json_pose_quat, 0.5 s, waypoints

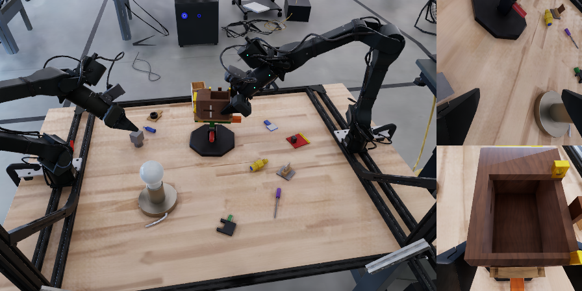R 119 -42 155, 12 71 -69, 98 -17 0, 66. L 71 246 143, -12 -73 -67, -83 -30 48, 79. Camera -659 95 726, 72 -11 -69, -15 -99 0
{"right": {"position": [0.119, -0.042, 0.155], "rotation": [0.255, -0.704, -0.590, -0.301], "gripper": 0.066}, "left": {"position": [0.071, 0.246, 0.143], "rotation": [0.379, 0.795, -0.453, 0.140], "gripper": 0.079}}

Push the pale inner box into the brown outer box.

{"right": {"position": [0.119, -0.044, 0.158], "rotation": [0.255, -0.702, -0.592, -0.304], "gripper": 0.080}, "left": {"position": [0.070, 0.246, 0.146], "rotation": [0.381, 0.790, -0.457, 0.150], "gripper": 0.080}}
